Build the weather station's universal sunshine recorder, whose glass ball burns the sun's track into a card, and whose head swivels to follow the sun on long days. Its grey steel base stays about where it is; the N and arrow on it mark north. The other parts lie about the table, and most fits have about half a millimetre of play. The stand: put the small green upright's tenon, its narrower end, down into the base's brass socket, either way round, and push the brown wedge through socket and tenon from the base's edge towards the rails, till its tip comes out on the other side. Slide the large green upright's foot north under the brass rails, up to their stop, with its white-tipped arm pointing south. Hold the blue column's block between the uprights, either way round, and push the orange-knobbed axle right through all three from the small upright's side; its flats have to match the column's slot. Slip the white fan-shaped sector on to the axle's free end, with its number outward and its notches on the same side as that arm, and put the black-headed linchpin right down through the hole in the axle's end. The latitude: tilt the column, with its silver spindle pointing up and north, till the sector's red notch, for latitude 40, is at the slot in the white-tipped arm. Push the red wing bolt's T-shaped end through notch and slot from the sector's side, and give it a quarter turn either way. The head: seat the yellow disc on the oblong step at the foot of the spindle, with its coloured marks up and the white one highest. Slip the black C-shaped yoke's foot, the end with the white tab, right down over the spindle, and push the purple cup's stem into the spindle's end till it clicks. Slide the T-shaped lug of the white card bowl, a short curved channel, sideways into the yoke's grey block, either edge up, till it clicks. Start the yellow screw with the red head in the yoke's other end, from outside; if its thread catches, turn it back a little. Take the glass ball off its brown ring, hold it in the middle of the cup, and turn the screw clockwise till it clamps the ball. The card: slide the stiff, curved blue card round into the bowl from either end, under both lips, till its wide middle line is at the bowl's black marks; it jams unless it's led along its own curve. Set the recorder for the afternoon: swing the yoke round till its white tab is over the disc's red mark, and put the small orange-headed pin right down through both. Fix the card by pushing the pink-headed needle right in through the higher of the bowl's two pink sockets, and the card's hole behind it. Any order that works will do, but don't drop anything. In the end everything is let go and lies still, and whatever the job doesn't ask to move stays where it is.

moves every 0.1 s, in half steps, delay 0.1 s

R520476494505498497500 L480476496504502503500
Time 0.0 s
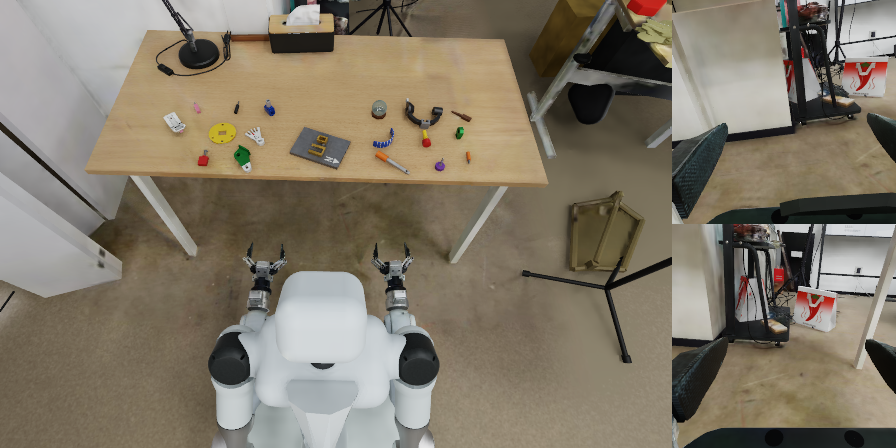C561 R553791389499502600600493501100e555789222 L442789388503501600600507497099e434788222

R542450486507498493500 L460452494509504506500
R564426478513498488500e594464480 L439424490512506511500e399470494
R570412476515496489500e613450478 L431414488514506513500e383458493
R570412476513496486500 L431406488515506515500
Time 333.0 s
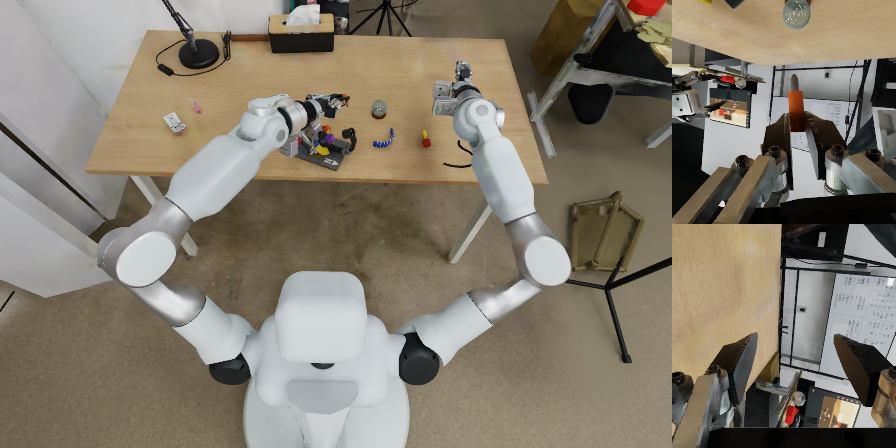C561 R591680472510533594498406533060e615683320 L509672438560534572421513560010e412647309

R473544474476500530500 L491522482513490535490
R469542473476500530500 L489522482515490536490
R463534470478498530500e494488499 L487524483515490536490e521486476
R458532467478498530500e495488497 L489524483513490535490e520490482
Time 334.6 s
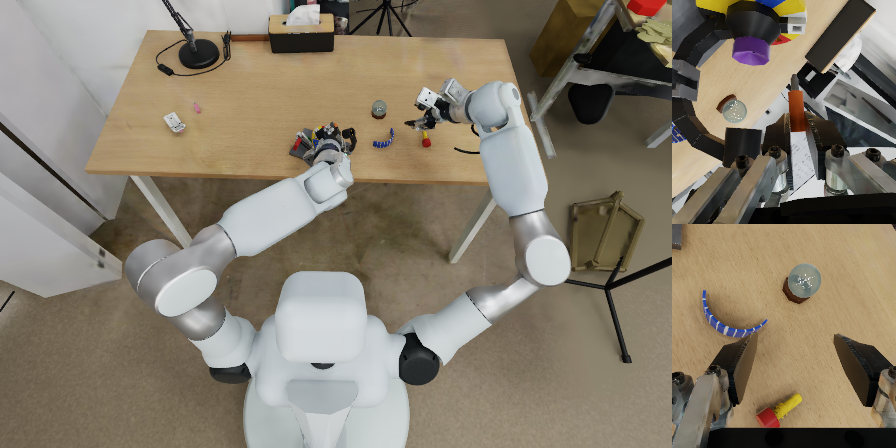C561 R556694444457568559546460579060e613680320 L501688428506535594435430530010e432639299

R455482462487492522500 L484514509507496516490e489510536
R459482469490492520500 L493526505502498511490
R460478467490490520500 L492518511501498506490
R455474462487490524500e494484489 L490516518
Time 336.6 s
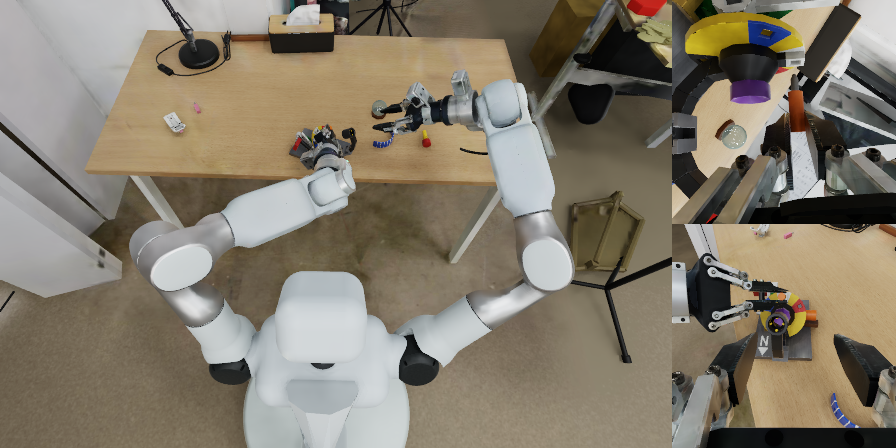C561 R529676421419549532537499593060e609669313 L497693432500531595442423526010e428642309

hold
hold
hold
L496504501
L491506502
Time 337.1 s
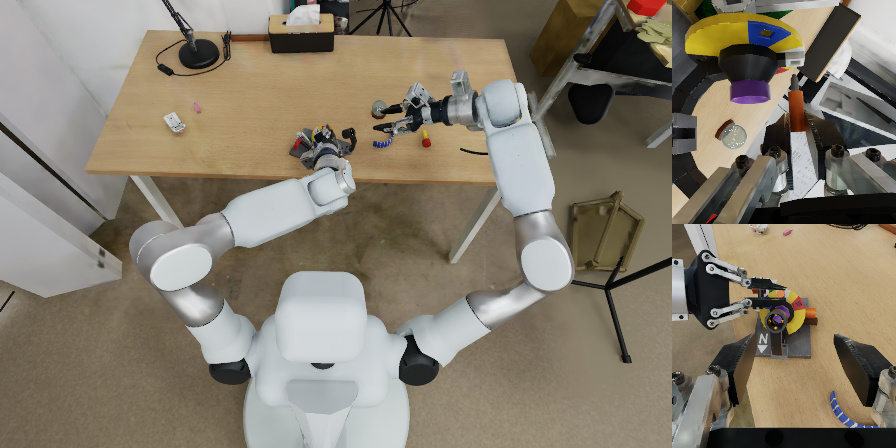C561 R529676421419550532537499593060e608668313 L497693432500531595442423526010e427642309

L489510504
L489512504
L491510502
L493508503
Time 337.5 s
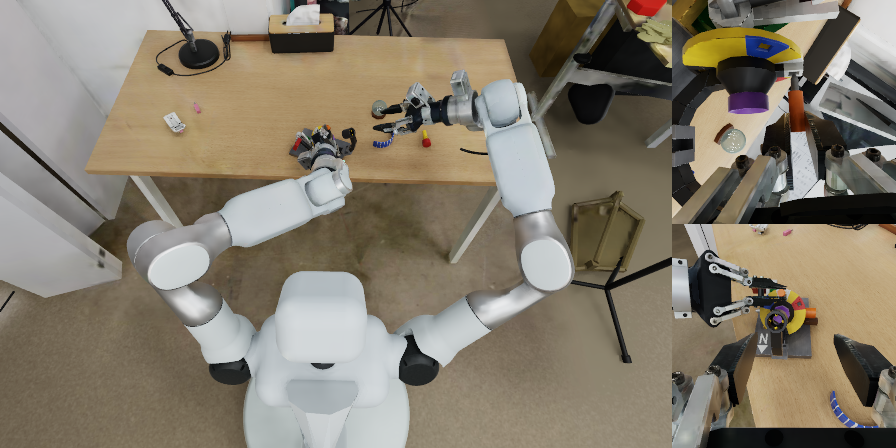C561 R529676421419550532537499593060e608668313 L495694433500531595442423525010e426643310

L495506503
L495508503
L498506502
L498504500e491504504
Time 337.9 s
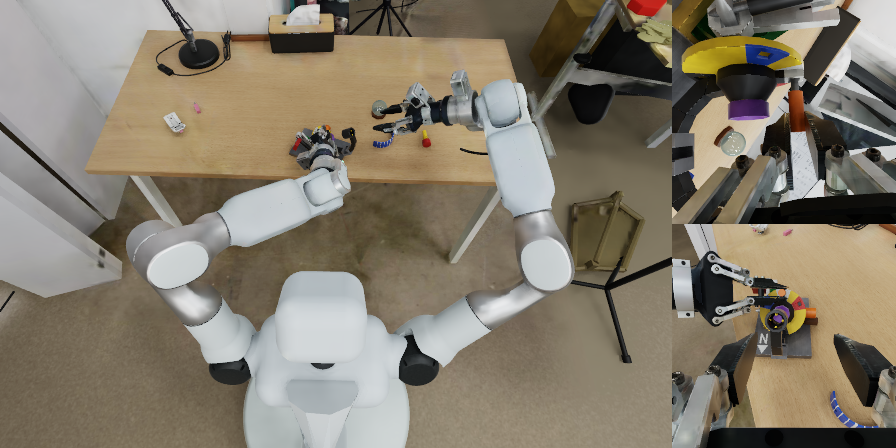C561 R529676421419550532537499593060e608668313 L494695433500531595442423525010e426643310

Le491504504
hold
hold
hold
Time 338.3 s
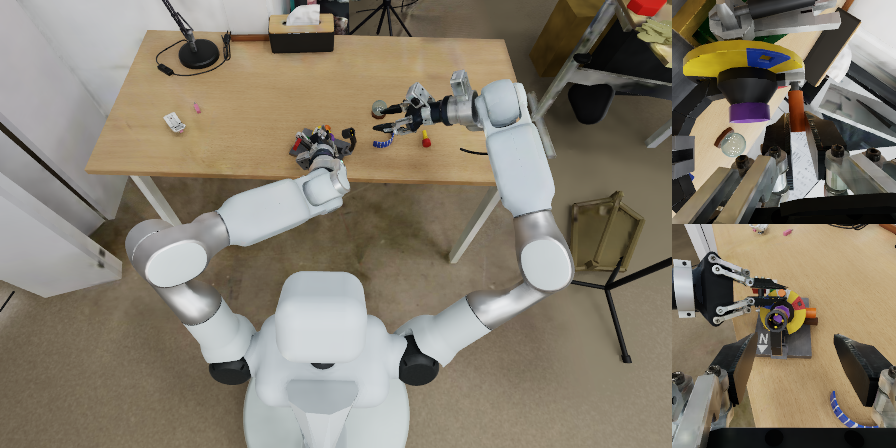C561 R529676421419550532537499593060e608668313 L494696433500531595442423526010e425643311

L496504501500500498490
L493506503
L491510504498500498490
L489510504
L493508503
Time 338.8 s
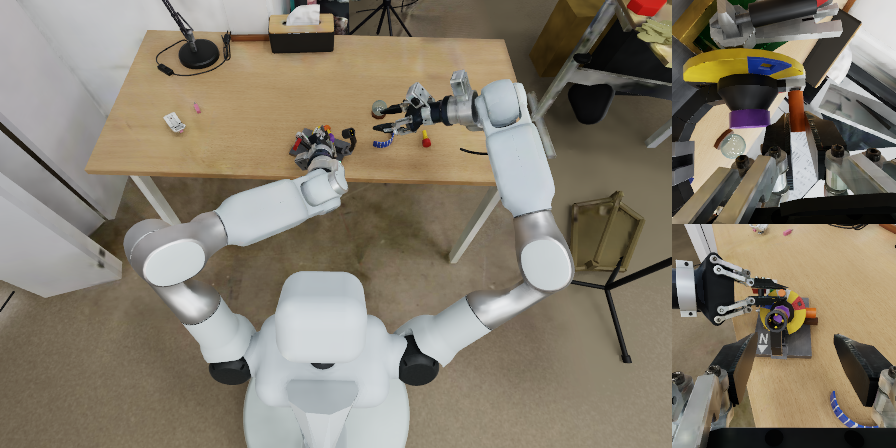C561 R529677421419550532537499593060e608668313 L493696434501531595441424526010e424644311

L498504502
L498504502
L498504502
L498504502
L498504502
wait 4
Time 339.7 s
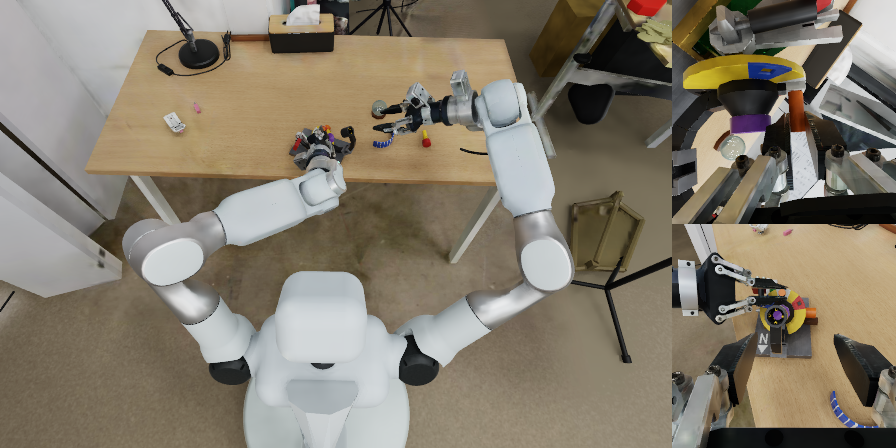C561 R529677421419550532537499593060e608668313 L492697434501531595441424526010e423644311

hold
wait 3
R503504505506498493461 L500500500500500500514
R505510507509494484461 L502500500500500500508
R508514510515492477472 L502500498500500500506
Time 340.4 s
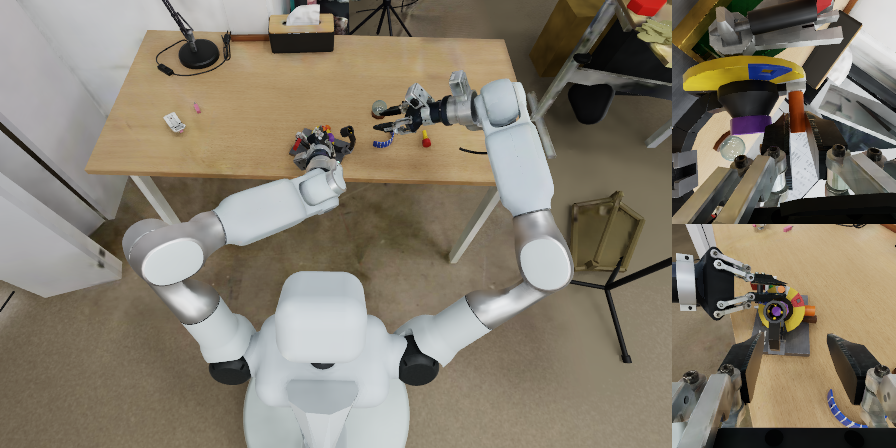C561 R529678421421552532535496594040e607667313 L492697434501532595440424526015e423644311

R511514515520490471491 L504492499
R514514513520488469500e465468501 L503482474
R512512513518488471500e465470501 L502472449501500496500
R518516514517490469500 L501470455493500484500
